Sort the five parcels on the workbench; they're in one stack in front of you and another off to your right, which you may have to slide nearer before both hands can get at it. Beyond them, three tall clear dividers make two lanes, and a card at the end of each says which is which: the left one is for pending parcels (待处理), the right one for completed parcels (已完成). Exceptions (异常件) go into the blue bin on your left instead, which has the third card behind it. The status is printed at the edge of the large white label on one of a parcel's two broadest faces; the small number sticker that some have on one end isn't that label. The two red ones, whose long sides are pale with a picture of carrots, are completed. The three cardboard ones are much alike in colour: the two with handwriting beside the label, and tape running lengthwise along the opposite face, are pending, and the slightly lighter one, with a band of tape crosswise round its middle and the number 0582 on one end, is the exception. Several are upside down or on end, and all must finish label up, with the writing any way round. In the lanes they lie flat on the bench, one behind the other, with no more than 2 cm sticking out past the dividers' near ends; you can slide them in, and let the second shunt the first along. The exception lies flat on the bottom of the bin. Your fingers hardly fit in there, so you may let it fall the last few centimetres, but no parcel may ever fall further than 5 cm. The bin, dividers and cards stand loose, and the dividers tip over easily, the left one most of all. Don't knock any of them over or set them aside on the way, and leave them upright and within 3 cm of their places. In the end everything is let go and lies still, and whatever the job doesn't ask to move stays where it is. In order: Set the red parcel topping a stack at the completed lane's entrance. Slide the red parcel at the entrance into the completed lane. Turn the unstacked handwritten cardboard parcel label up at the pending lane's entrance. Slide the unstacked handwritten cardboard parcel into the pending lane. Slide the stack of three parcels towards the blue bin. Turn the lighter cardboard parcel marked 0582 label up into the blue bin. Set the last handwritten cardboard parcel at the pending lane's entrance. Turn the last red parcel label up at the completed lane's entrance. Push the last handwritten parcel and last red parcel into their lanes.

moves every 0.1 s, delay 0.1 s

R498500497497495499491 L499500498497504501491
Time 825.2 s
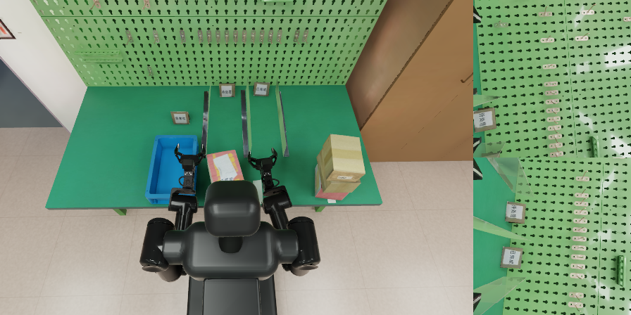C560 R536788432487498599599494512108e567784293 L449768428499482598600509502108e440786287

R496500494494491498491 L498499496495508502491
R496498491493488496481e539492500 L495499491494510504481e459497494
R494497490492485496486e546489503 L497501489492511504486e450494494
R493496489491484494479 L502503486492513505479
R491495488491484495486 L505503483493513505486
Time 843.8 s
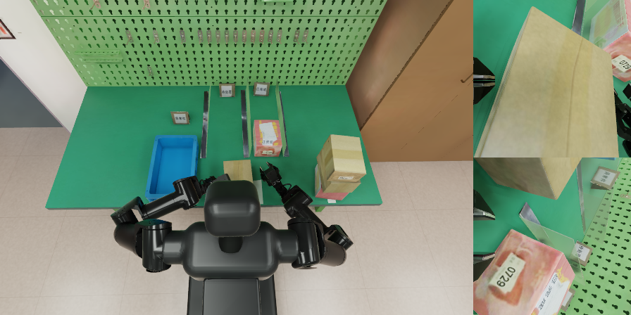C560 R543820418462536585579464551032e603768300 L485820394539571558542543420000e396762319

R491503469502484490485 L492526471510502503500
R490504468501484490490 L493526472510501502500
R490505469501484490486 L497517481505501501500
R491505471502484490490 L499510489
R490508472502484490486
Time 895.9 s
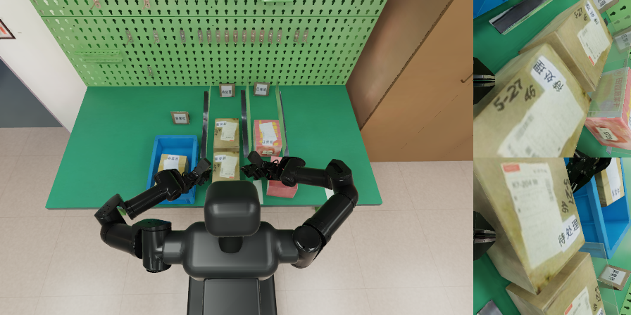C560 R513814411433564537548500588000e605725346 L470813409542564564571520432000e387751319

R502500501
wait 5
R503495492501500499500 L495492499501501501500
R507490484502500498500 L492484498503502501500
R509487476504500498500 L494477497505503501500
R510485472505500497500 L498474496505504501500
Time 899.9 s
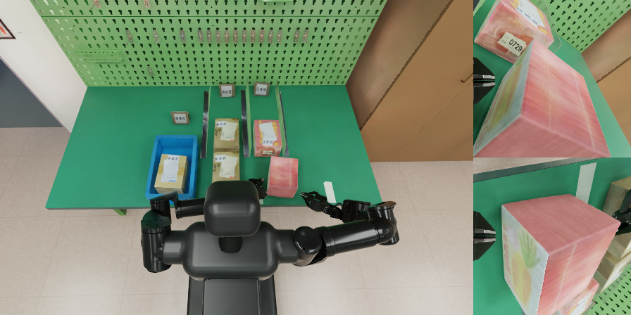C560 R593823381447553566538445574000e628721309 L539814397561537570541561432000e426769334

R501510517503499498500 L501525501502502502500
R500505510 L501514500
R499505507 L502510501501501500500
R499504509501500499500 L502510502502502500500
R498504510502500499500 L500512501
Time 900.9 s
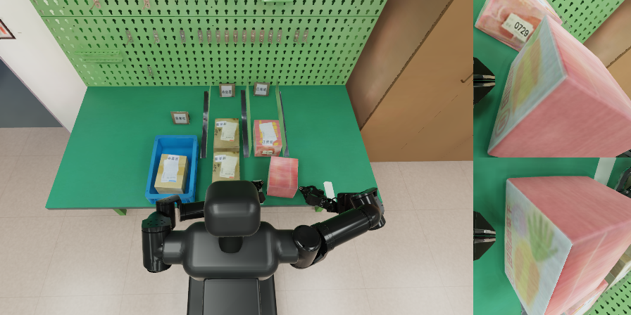C560 R593828391448550569535439571000e622727323 L539827399563534569536566434000e431772333

R498502503 L502504499
R499501502
hold
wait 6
R489500501 L509501498
R479501502 L519501496500501500500
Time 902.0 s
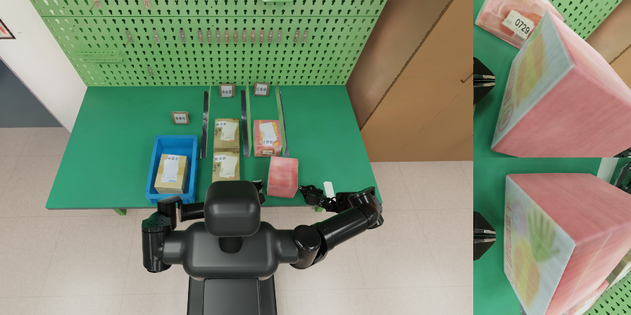C560 R592829393449551569535439571000e622727324 L541828399563534570536566435000e433772332

R476498502500499502500 L522498492500502499500
R479497502 L518496492500502499500
R485492502 L513492493
R486487500500497503500 L512487492499503498500
R487470500500499505500 L512469492499505496500
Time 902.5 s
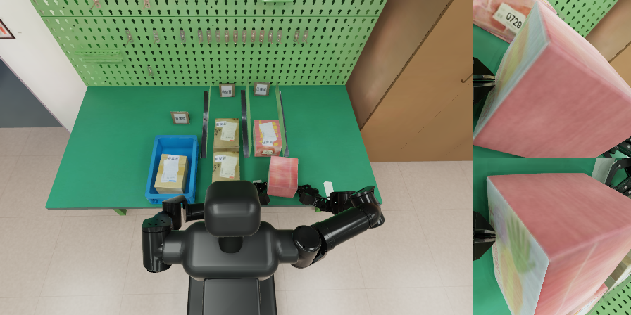C560 R588828393450552570535438571000e624724320 L545828398563535569535567434000e435772334

R487455500499502507500 L512452494500507495500
R488448503499503507500 L513443495501508493500
R488447504499503508500 L512445495501508493500
R487450504500503508500 L511452493501508494500
R487453504501503507500 L511455493501509494500
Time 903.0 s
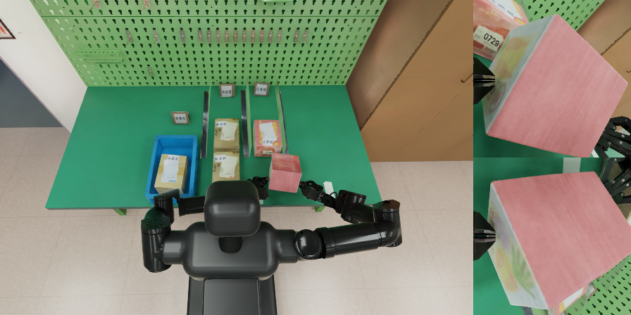C560 R588812392452553570544445571000e630717304 L546810398570531564533566432000e429768337

R487460504501502507500 L510462493501509494500
R487465504501502507500 L510467494501508494500e493496502
R486469501499502507500 L510469493501508494500e494497501
R486469500499502507500 L509468492501508494500
R486463501500502506500 L509463492501508494500
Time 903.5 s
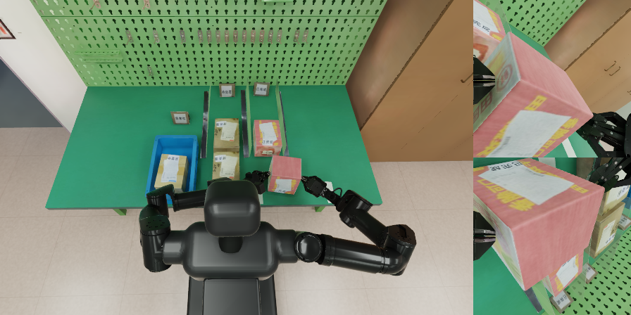C560 R588797392455552572556453568000e630720283 L546796399579526556528565430000e423764340

R486461500500502506500 L509458493501508494500
R486472500501500505500 L509469493501506495500
R486485500501497503500e498505494 L509482493501504496500
R486494498500496502500e499505498 L508491491500503497500
R486493499502497502500 L508492492499503498500
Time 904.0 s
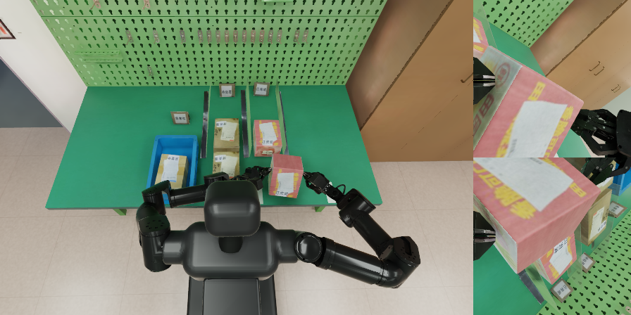C560 R589789392456552574561457567000e629722275 L546788399583522552527565429000e420761341

R486493500502497502500 L507493492499502498500
R485493500501496502500 L507492492
R485492500501496502500 L507492492
R486492500501496501500 L508492492500503498500
R486493500502496501500 L508492492500503498500
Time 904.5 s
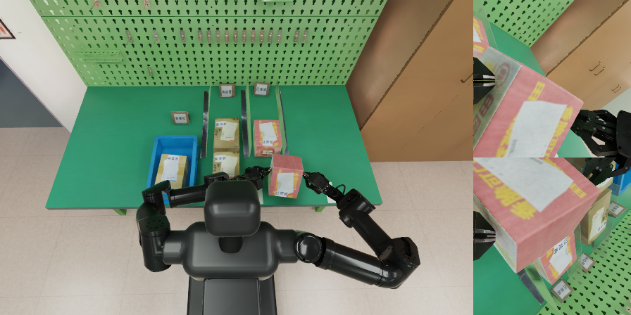C560 R588789392456552574561457567000e629722275 L546788399582522552528565429000e420761341

R486493499502497502500 L508492492500503498500
R486493499501497502500 L508492492500502498500
R486493499501496502500 L508492492500502498500
R486493499501496502500 L508492492500503498500
R486493499501497502500 L508492491500503498500
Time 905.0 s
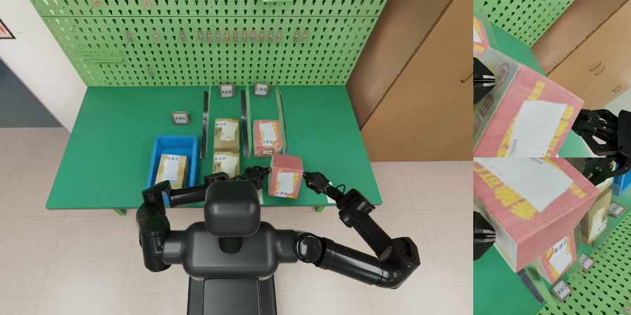C560 R588789392456552574561456567000e629722275 L546788399582523552527565429000e420761341

R486493499501497502500 L508492491500503498500
R483492496498495504500 L503490486497500500500
R479490492494493506500 L499488481493497503500
R477490490491492507500 L496485476490494504500
R475491489490491507500 L494485474488493505500
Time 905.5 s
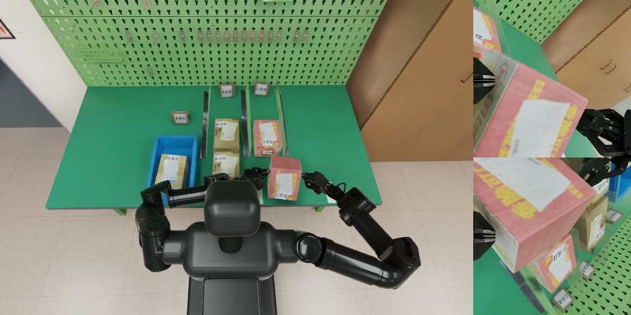C560 R586788390451555568560464572000e629722275 L544788396577531555528561426000e420761341

R475493489490491507500 L493487474488493505500
R475494491489492507500 L493487477488493505500
R474498494488492507500 L493490481487492505500
R474499497489491506500 L493492487488492504500
R476503504489491506500 L495496494488493503500
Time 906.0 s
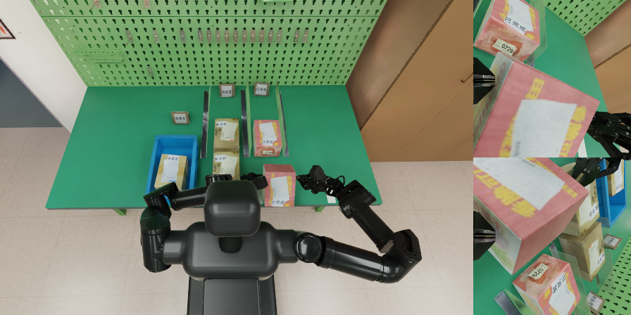C560 R578788386439563549554488583000e630719281 L535788388560555558535547419000e425765340

R477507511489492506500 L496500500489493503500
R481509519495494503500 L500503512494496500500
R484509524499496502500 L504506521498500497500
R486507526500497502500 L506504526499502497500e489481518
R487505528500497502500 L508502527500502498500e494479520
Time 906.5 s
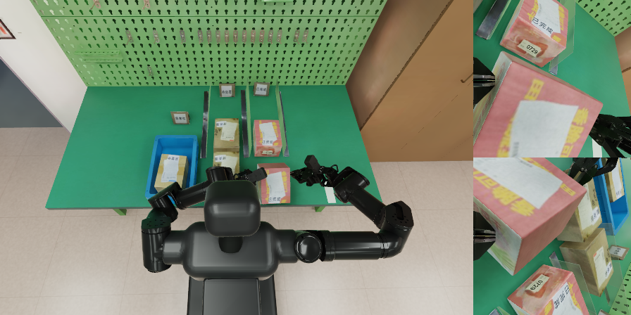C560 R573794397434565538550500587000e630713304 L530794395552565555540538417000e430765341

R488503529500497502500 L510499530501502498500
R489504529500496501500 L510500528501502498500
R489506528500496501500 L509502527500502498500
R490507528500497502500 L509503527500502498500
R490510527501498502500 L510505526501502498500
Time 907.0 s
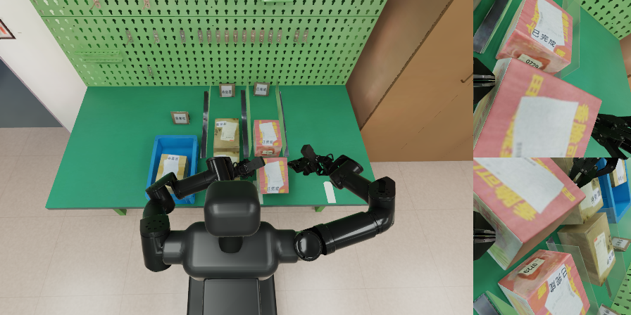C560 R573798411434565538550500587000e625711322 L530797411552565555540539417000e429758347

R490512527 L510507525501502498500
R489515526500497501500e479510535 L510511523500502498500
R489516525500497501500e477513533 L511512522500502498500
R489510513500497501500 L511505511
R489510509500497502500 L511504506500502497500
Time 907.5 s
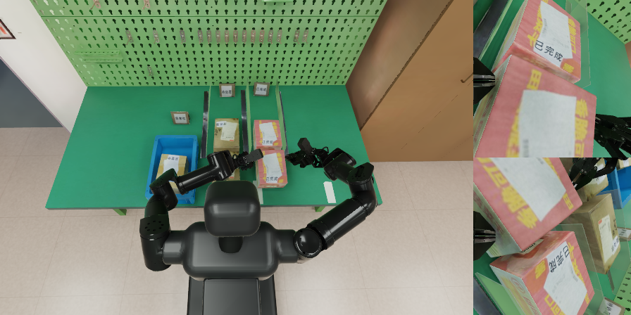C560 R572806425434565538550500587000e616716337 L529805424552565555540539417000e432755350

R489511511500497502500 L512505507500502497500
R488512511 L511507507
R489507507 L512503503500502498500
R491504505 L510500502500502498500
R492502505 L509499502
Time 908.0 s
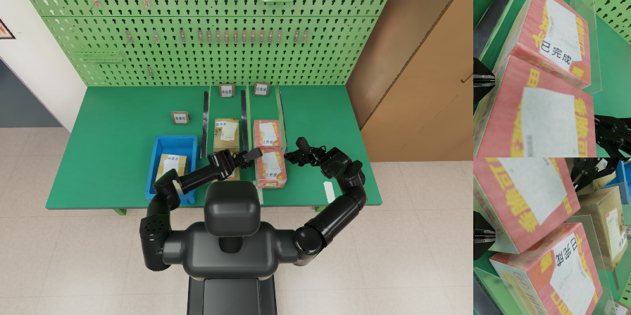C560 R572811429434565537549500587000e610722342 L529811429552565555540539417000e435756350

R492501504501499501500 L509497502
R495500502 L506497500
R497500499 L502497498
R499500498 L500498498500501499500
R502500498 L498498499
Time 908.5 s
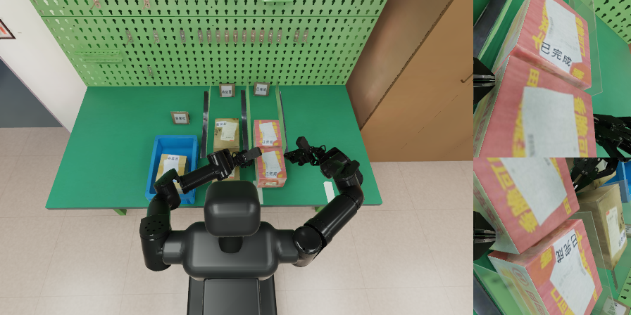C560 R572812431433564538549500587000e609724343 L529811431553565555540538417000e435755350

R502500499 L498499499e496495503
Le497495503
L498499502
L499499501
hold
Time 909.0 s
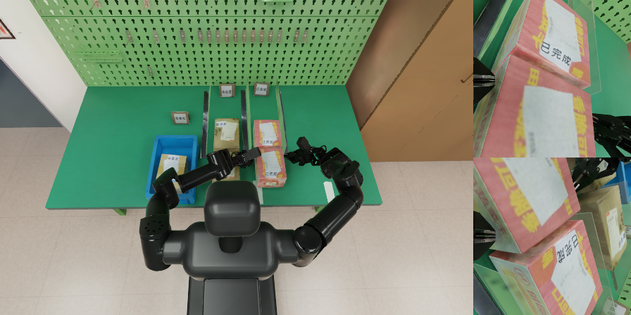C560 R573812431433564537548500588000e610723342 L528811430554564555540538416000e432755350

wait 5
R504501494500503500514 L495493494501497499514
R509501489500506500507 L491487488501494498507
R514502482499508500507 L487483482500493495507
R513502479500509500500 L485480478500492494500
R512502477500509500508 L481481477501491495508
R511502476500509500507 L482482476501492494507
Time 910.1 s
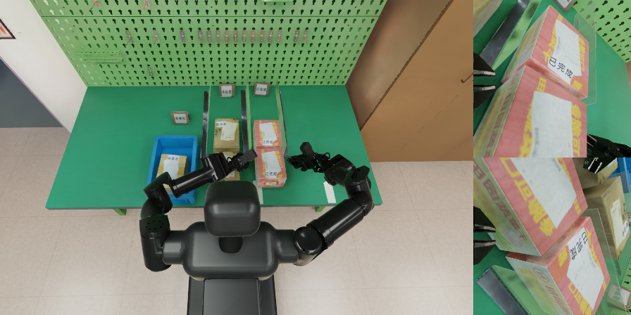C560 R578813424438564545559500581009e616720335 L522803423549560563552537423009e425758345

R509502476500509500510 L480485476500492494510
R508503475500508501507 L478486477500492495507
R507502475500508501509 L478488477500492495509
R507503475500509500507 L477490477501492495506
R505503475500509500509 L475493476501492495509
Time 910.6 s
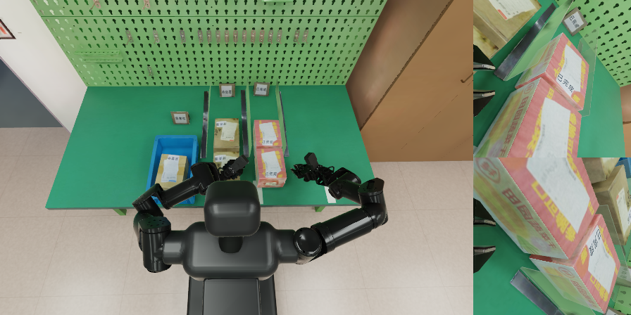C560 R583815411447564556572499569024e624718322 L510795410544554572567533434024e414765333

R504503475500508500507 L475495475500492495507
R501503475500508501509 L474498475500492495510
R499503476500509501507 L475499476500492495507
R498503476499509500509 L474501476500492495509
R496503477499508500507 L474501476500492495506
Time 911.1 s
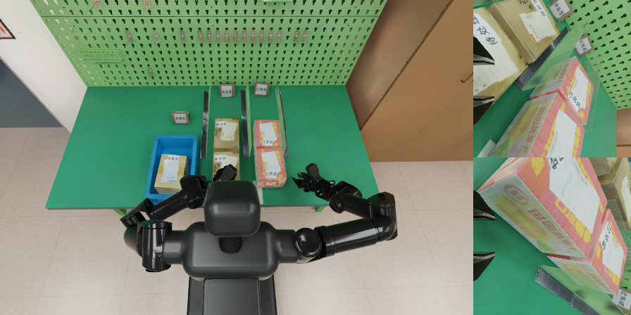C560 R585816400455563563581499558036e628717311 L498793399537550578578529444036e405769319

R492503480500508501509 L474505475500492495509e481503462
R489504481500508501507 L475507475500492495507e482501461
R486505481500508501510 L475512475500491495510
R484504483500509500507 L475513476500491495507
R479505484500510500511 L478519476500491495511
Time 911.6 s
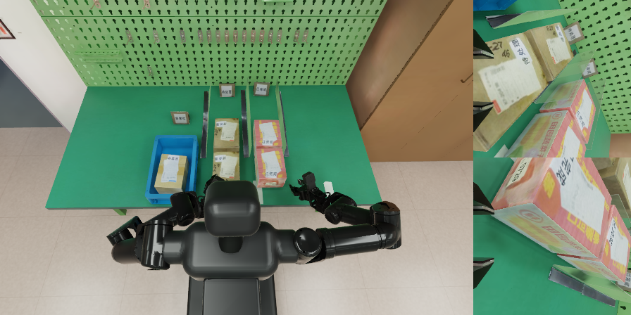C560 R581818392466563570590499544049e630718306 L485795388529545584588522458049e396769301

R474505486500510501508 L480522477500490495508
R469507488499510502512 L486531477499489495513
R468507490499511501509 L491535480499488494509
R465507492499511501512 L503536483499488493513
R464506495499511501509 L512535487500488494509
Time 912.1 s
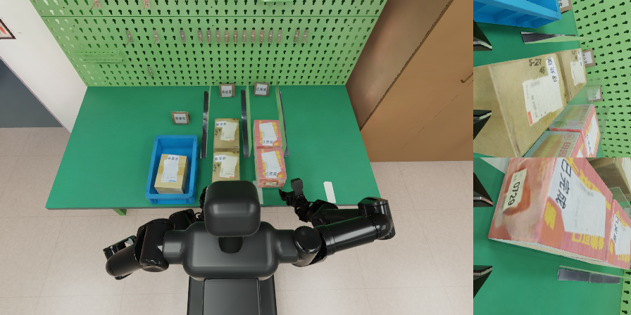C560 R568820387484562577598499522067e626723316 L479808378515540591597512479067e398770286

R468505499499509501505 L518530494500489494505
R473504501500507501500 L518524499499491495500
R481503502500507501500 L515516502500493496500
R489503501500504501500 L509509501500496498500
R493502502500503500500 L507507502500497499500
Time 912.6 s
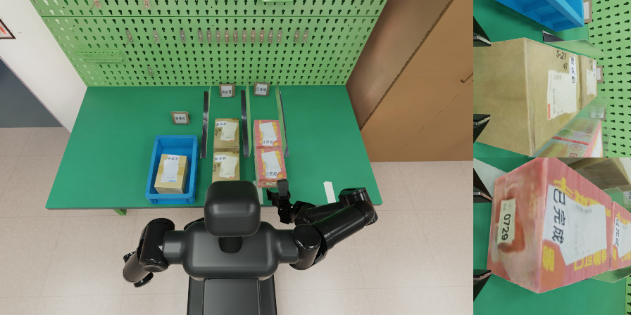C560 R556822387493562578600500508072e618730328 L486818377505539592600504493072e412779282

R494501503500503500500 L508506504501497499500
R492500504500502500500 L509506504500497498500
R495501503500503500500 L507505503
R495501502 L506504503501498499500
R496501502500502500500 L505504503501497499500e513504497
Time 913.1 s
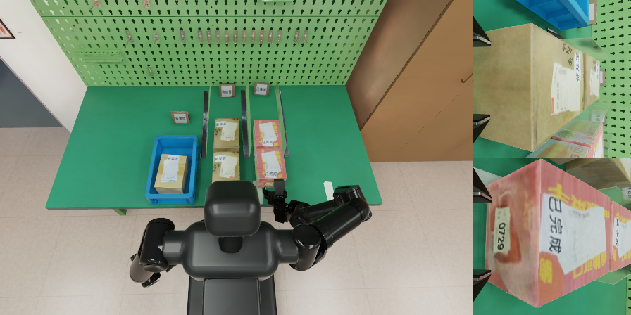C560 R553822389497562579600500504072e616732331 L490820379502538592600502497072e417781282

R497501502 L506504503
R496500502500502500500 L505504503500498499500
R498500501e495501507 L502503502
Re497499505
hold
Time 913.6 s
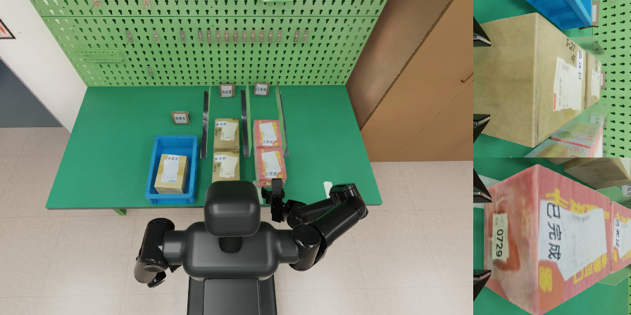C560 R551822389499562578600501501072e613733334 L492822380500538593600500500072e422783282

hold
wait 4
R501500509 L500499507
R502500518500499499500 L500499515
R500498523 L500500521
R499498522 L500500523
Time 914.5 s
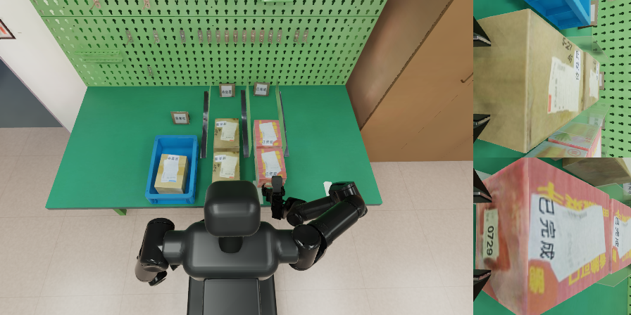C560 R552823395499562578600499501072e612732336 L492822385499537593600500501072e423783285

R498498525 L500500528
R498498528 L500499533
R498497531 L500499535
R499497531 L500499536
R499497530501501501500 L500499535
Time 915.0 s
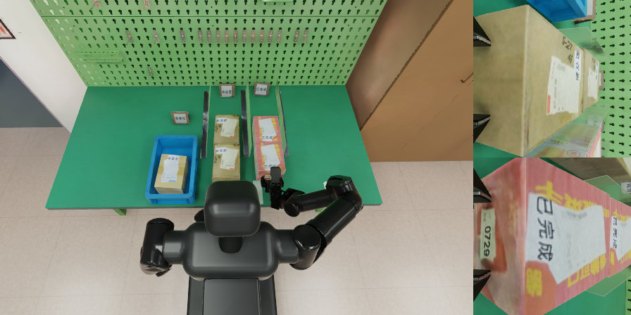C560 R552823406499563578600499501073e609731340 L492822398500538593600500500073e427784293

R499497530 L499499534
R499497531 L499499534
R499496531 L499499535
R499496530 L500499535e507495530
R499497530 L500498535e507494531
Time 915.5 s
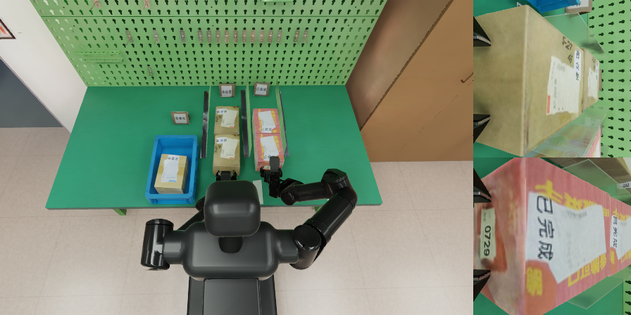C560 R551823421500563578600500500073e604731345 L492823417500538592600500501073e433784305

R499497530 L500497535501499501500
R499497530501501500500 L501498535
R499497519 L499498522
R498497517 L498498519e501493519
R499499517 L500500520e502492521
